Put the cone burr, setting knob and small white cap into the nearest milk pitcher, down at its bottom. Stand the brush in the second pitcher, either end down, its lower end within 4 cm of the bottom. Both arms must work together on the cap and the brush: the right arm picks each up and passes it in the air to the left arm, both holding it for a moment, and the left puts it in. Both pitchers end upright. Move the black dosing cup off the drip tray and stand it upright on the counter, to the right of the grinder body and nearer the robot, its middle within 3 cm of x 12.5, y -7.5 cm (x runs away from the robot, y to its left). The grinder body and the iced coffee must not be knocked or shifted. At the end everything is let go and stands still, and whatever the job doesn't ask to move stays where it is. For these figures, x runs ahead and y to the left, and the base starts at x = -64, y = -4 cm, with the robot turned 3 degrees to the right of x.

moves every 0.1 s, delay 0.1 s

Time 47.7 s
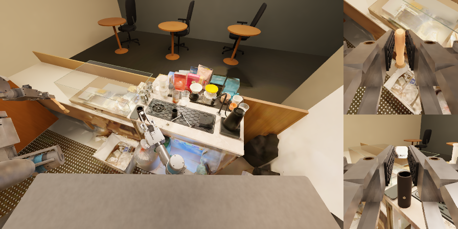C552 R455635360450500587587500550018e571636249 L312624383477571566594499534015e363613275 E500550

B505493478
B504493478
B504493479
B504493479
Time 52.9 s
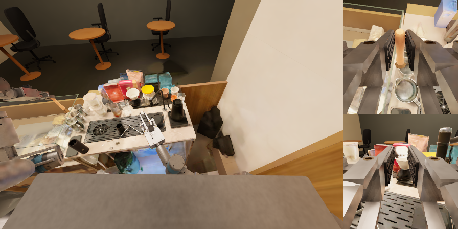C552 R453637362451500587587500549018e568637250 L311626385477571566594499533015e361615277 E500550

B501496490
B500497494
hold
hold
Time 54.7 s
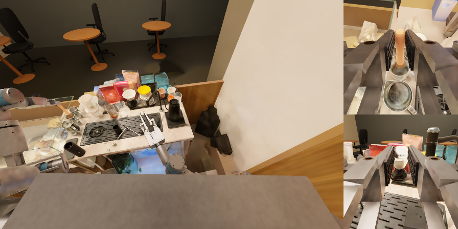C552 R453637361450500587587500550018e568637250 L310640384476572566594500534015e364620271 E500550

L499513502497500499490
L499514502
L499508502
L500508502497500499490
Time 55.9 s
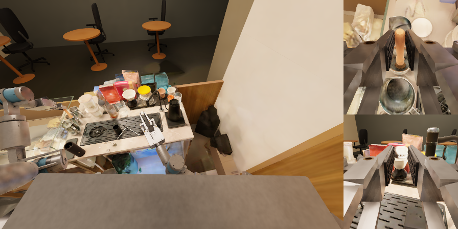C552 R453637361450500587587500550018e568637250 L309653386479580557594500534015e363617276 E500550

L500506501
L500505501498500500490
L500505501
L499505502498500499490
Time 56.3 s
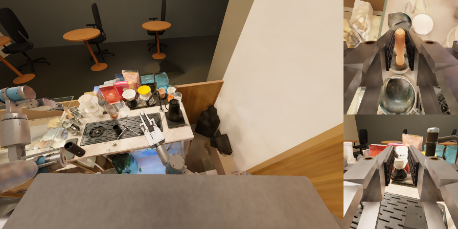C552 R453637361450500587587500550018e568637250 L309656386480582554594500534015e362616277 E500550

L499505501
L500503501
L500503501499500500490
L500502501
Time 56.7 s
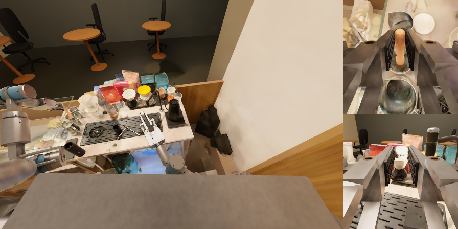C552 R452637361450500587587500550018e568637250 L309657386480583553594500534015e362615278 E500550

L500503500499500499490
L500503501
L500503501499500500490
L500504501498500500490
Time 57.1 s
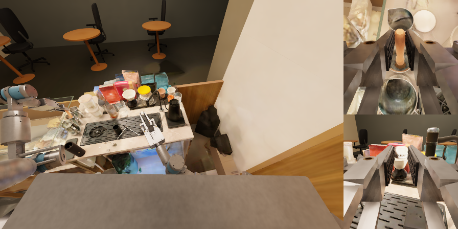C552 R453637361450500587587500550018e568637250 L309658387481584552594500534015e361614279 E500550

L499503501
L499503501
L500503501499500499490
L500503501
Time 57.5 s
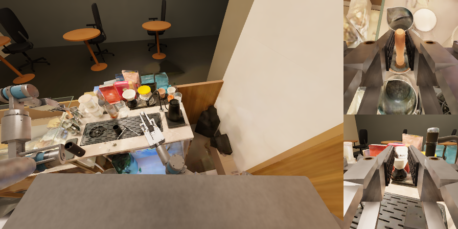C552 R453637361450500587587500550018e568637250 L308659387481584550594500535015e361613280 E500550

hold
hold
hold
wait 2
L500501500499500500528
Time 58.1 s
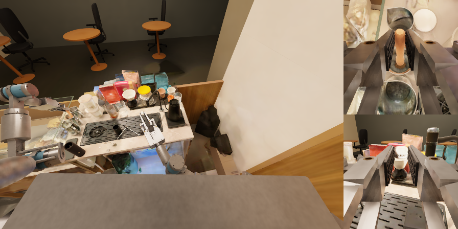C552 R453637361450500587587500550018e568637250 L308659388482585550594500535015e361612281 E500550

L500501500499500500528
L500500500500500500523
L500500500500500500506
hold
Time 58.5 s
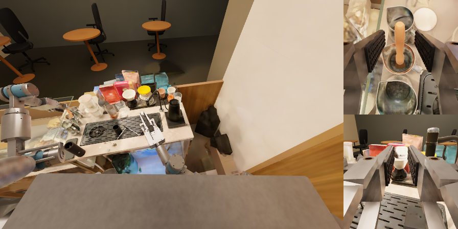C552 R453637361450500587587500550018e568637250 L308660388482585549594500534041e361612281 E500550

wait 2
L502492495
L504484489
L505481485
L506479483
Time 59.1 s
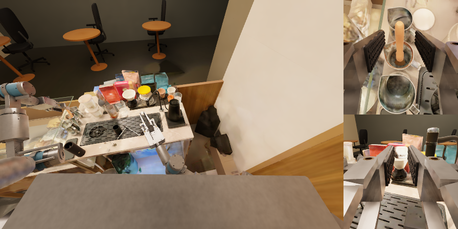C552 R453637361450500587587500550018e568637250 L309655385482585550594500534041e361613280 E500550

L508476479
L509473474
L511471470
L512471467
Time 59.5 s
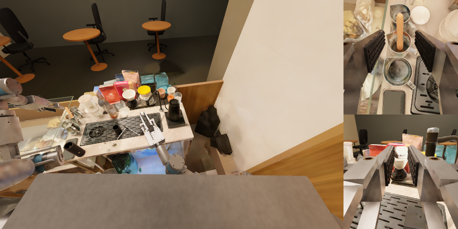C552 R453637361450500587587500550018e568637250 L313644374482585549594500534041e360614277 E500550

L509477475
L507483481
L504492490
L501499498
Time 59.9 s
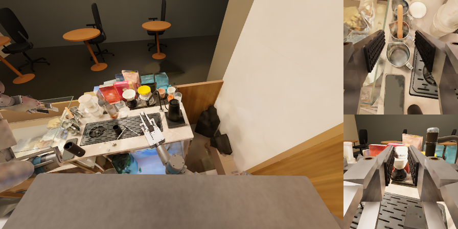C552 R453637361450500587587500550018e568637250 L317635364482585550594500535041e360615275 E500550

hold
hold
L504502502e501500502
L517506508499500496500e504500506
L535512515498500492500e508498512
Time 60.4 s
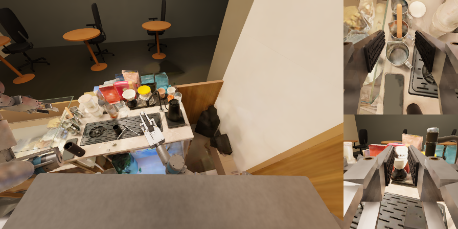C552 R452637361450500587587500550018e568637250 L319636365483586549594498535041e361615277 E500550

L551516520496501489500e513498517
L567517523494501487500e517496522
L580516524493501486500e521495525
L591513523492502485500e525493528
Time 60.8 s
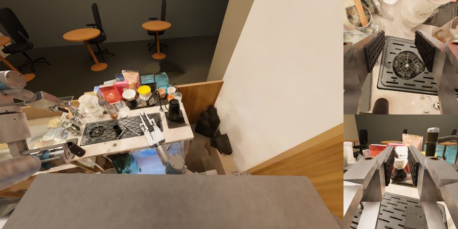C552 R453637361450500587587500550018e568637250 L343643373498590543592485536041e367614284 E500550

L598508519490501486500e528490530
L603502513488502489500e531486532
L603496507488502491500e533483532
L600490500488501494500e535480531
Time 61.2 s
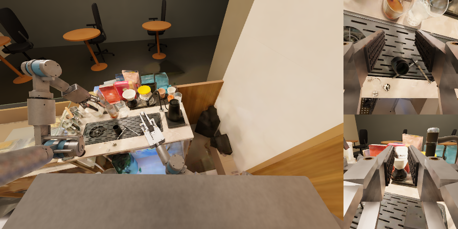C552 R453637362450500587587500550018e568637250 L385646380516595527588474539041e379609296 E500550

L592486494488501498500e535476529
L584483489488501501500e535474527
L575481486490501504500e536473524
L562480484492500506500e534473520
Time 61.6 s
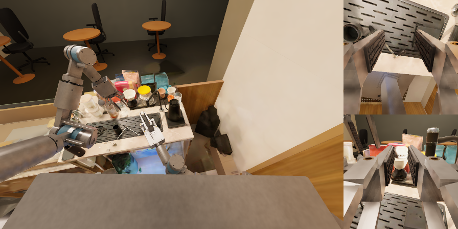C552 R453637362450500587587500550018e568637250 L423640376518598510587480544041e394599308 E500550

L552479483494499507500e531473516
L542480484496498508500e528475513
L532483486497498508500e525478510
L523486488498498507500e520482507
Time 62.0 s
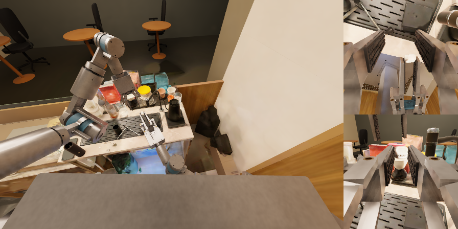C552 R453637362450500587587500550018e568637250 L444632369507600501587493549041e406588315 E500550

L516489492500498506500e514487504
L509494496500499503500e508493502
L503498499e503497501
hold
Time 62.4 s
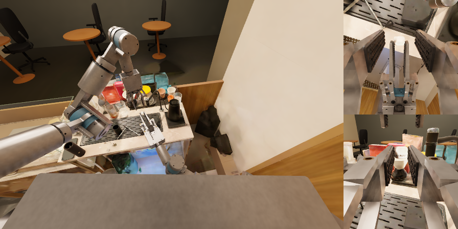C552 R453637362450500587587500550018e568637250 L451628366500600500586500550041e412583316 E500550

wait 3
L500503499
L500506499
L500506499
L500506500
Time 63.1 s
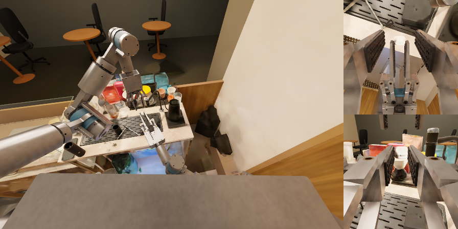C552 R453637362450500587587500550018e568637250 L451629366500600500586500550041e412583316 E500550

L500506500e491500501
L500505500e490498502
L500504500
L501503499
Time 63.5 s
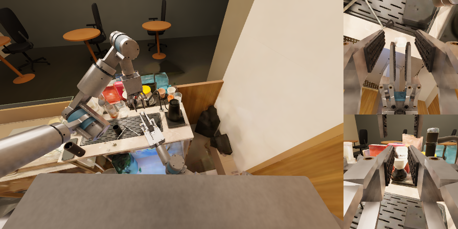C552 R453637362450500587587500550018e568637250 L450631365500600500586500551041e410584316 E500550

L500504499
L500504500
L500504500
L500504500e492499501
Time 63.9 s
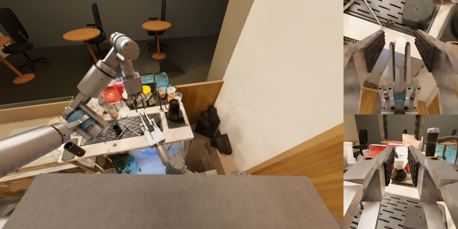C552 R453637362450500587587500550018e568637250 L451632365500600500586500550041e409584316 E500550

L500503500e491498502
L500503500
L500503500
L500504499
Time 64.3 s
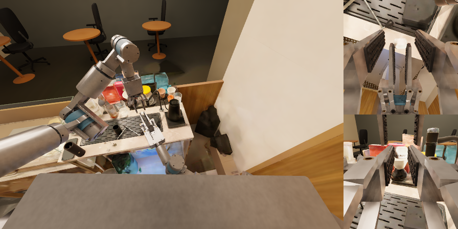C552 R453637362450500587587500550018e568637250 L450634365500600500586500550041e407584316 E500550

L500504499
L500502500
hold
hold
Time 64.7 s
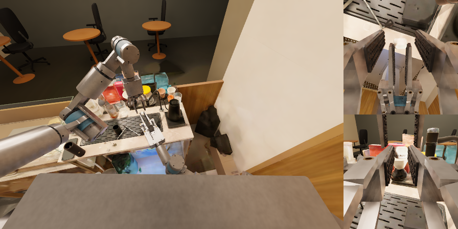C552 R453637362450500587587500550018e568637250 L451635365500600500586500550041e407585316 E500550

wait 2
L500502500500501500493
L500503501500501500493
L500504501500500500495
L500504500
L500503500
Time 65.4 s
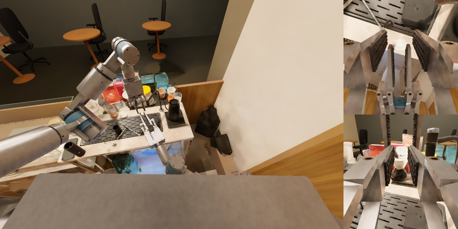C552 R453637362450500587587500550018e568637250 L451636365500600500587500550035e407585316 E500550

L500503501
L500502501500501500475
L500501500500501500475e495498501
L500500500500500500485e495498501
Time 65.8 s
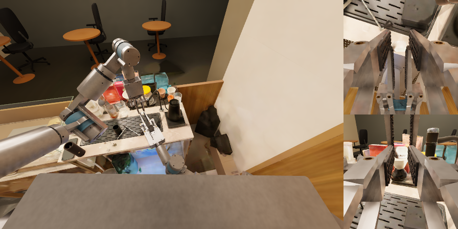C552 R453637362451500587587500549018e568637250 L451637366500600500587500549021e406585316 E500550

L499500500500500500492
L500500500500500500492
L500500500500500500492
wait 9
R500501500500500500518
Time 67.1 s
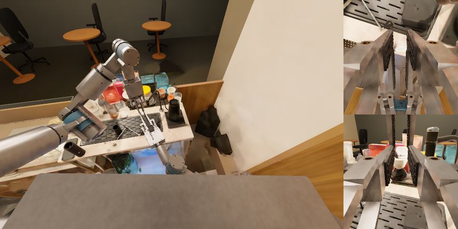C552 R453637362451500587587500549018e568637250 L451637366500600500587500549018e405585316 E500550

R500501500500500500518
R500500500500500500514
hold
hold
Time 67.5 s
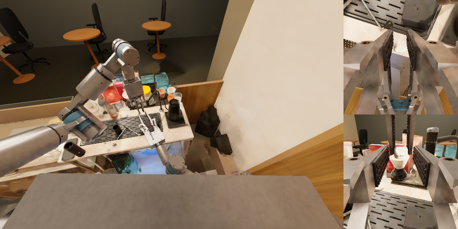C552 R453637362451500587587500549034e568637250 L451637366500600500587500549018e405584316 E500550

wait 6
L494492510
L488482521
L493487514
L499496504
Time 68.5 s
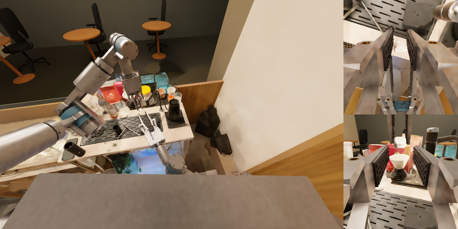C552 R453637362451500587587500549034e568637250 L448633370500600500587500549018e405580318 E500550

hold
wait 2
L495504501e496503499
L481513504499500498490e485509497
L461524508498500496490e472516494
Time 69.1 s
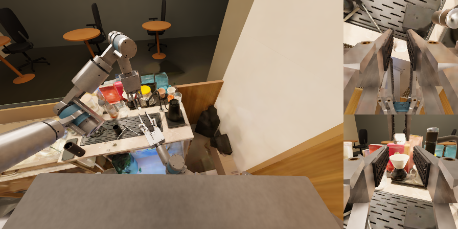C552 R453637362451500587587500549034e568637250 L444634372501600500587499549018e400581317 E500550

L441534510498499496490e460521489
L423541509498498495490e450523483
L406544506499498496490e443523476
L389542502501497498490e438521469
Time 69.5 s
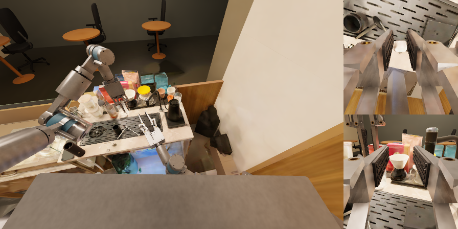C552 R453637362451500587587500549034e568637250 L418648376508600498587494549018e385588312 E500550

L380537495503498499490e438517463
L372529488505498502490e439512458
L371519482506498505490e443506456
L378509477506499507490e451499458
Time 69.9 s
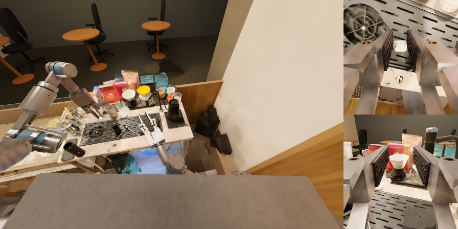C552 R453637362451500587587500549034e568637250 L366663373507600503587492549018e359594297 E500550

L390499476505501509490e459495462
L407492477504501509490e467492468
L431490481503501507490e476492475
L460494488502500504490e487496485
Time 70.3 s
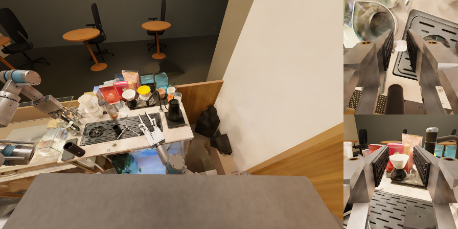C552 R453637362450500587587500550034e568637250 L322662364496599511588499547018e343593283 E500550

L486498495e495499494
L498500500
hold
hold
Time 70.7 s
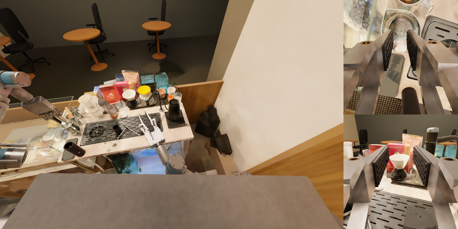C552 R453637362451500587587500549034e568637250 L316661362493599512588500547018e340592279 E500550

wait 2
L500506501
L499511503
L499513504
L500509503
L500509502
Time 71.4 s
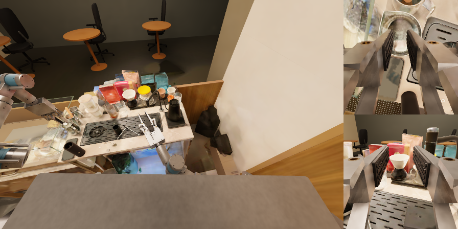C552 R453637362451500587587500549034e568637250 L315664363493599512588500547018e341592280 E500550

L500513502
L500511502
L499511502
L499513501
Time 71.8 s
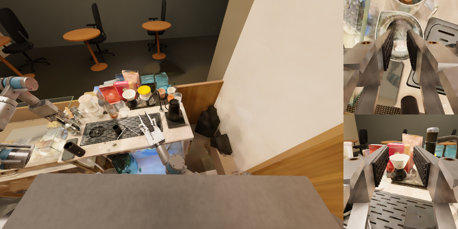C552 R453637362451500587587500549034e568637250 L315669364493599512588500547018e342594280 E500550

L500508500
L500507500
L500510501
L500510500
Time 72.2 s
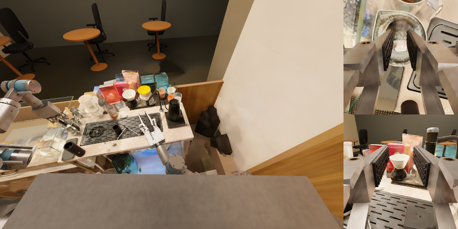C552 R453637362451500587587500549034e568637250 L315673365493599512588500547018e342595280 E500550

L500508501
L500508501
L500508500
L500507500
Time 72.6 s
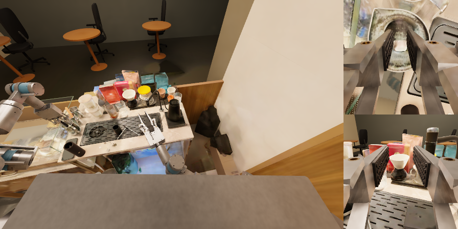C552 R453637362451500587587500549034e568637250 L315677365493599512588500547018e343596280 E500550

L500506501
L500505501
L500505500
L500505500
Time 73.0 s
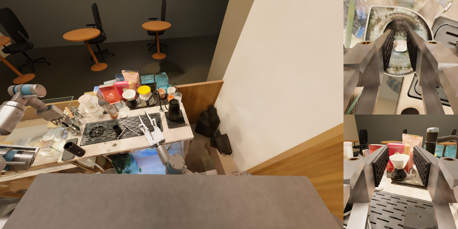C552 R453637362451500587587500549034e568637250 L315679365493599512588500547018e344596280 E500550

L500504500
L500504500
L500503500
L500503501
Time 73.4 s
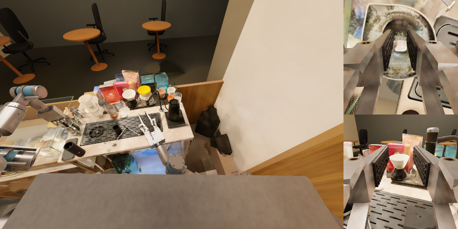C552 R453637362451500587587500549034e568637250 L315681365493599512588500547018e344597280 E500550

L500504501
L500503500
L499503500
L500503501
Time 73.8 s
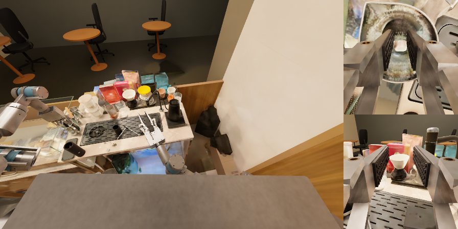C552 R453637362451500587587500549034e568637250 L315682365493599512588500547018e344597280 E500550

L500504500
L500504500
L500503500
L500503500
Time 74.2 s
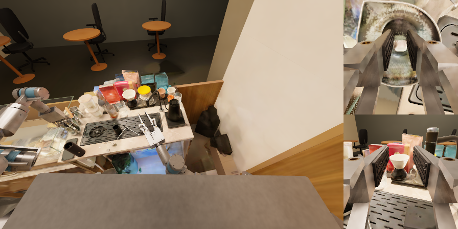C552 R453637362451500587587500549034e568637250 L315684365493599512588500547018e345597280 E500550

L500502500500501500514
L500500500500501500507
hold
hold
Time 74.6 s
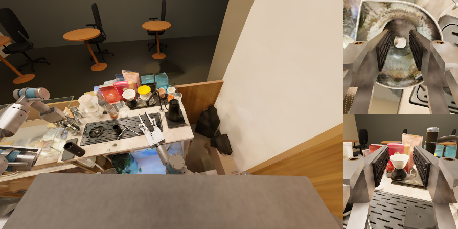C552 R453637362451500587587500549034e568637250 L315684365493599512588500547026e345598280 E500550

hold
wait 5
L499495499
L498488498
L499483497
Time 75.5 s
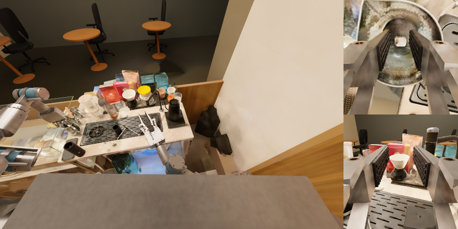C552 R453637362451500587587500549034e568637250 L315683365493599512589500546025e344597280 E500550

L500480497
L501476496
L501472495
L501469495
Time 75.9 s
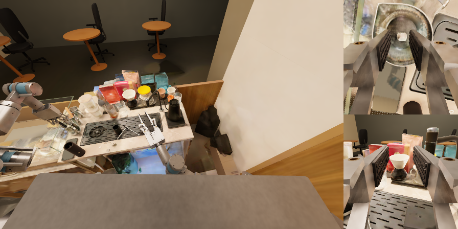C552 R453637362451500587587500549034e568637250 L315674363493599512589500546025e342595279 E500550

L502467495
L510463492
L517459488
L518469489500500500510
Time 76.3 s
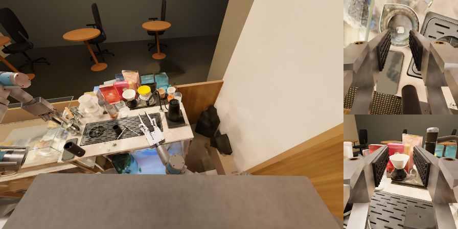C552 R453637362451500587587500549034e568637250 L319656359493599512588500547025e339593277 E500550

L517480491500500500510
L510490495500500500507
L502498498
hold
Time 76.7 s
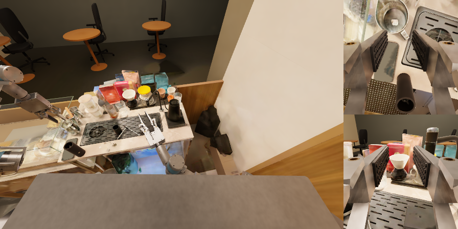C552 R453637362451500587587500549034e568637250 L323650357493599513588500547034e339593276 E500550

hold
L507506498499501501500e502505499
L525521493497504502500e507515497
L547538485494507502500e514528494
L567550474493508502500e521538490
